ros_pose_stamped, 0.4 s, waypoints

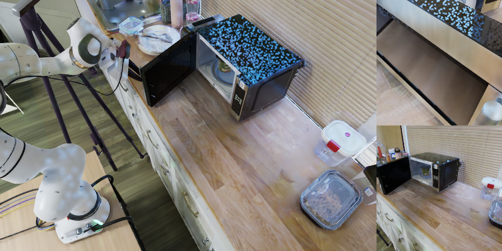R 431 341 180, 52 -26 -82, -45 -89 0, 28. Camera 178 -485 983, 30 49 -82, 85 -53 0
pose: {position: {x: 0.4305, y: 0.3414, z: 0.1798}, orientation: {x: 0.927, y: -0.220, z: 0.296, w: 0.069}}
gripper: {position: 0.0280}

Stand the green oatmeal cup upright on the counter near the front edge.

pose: {position: {x: 0.4075, y: 0.3518, z: 0.1909}, orientation: {x: 0.929, y: -0.219, z: 0.293, w: 0.066}}
gripper: {position: 0.0283}
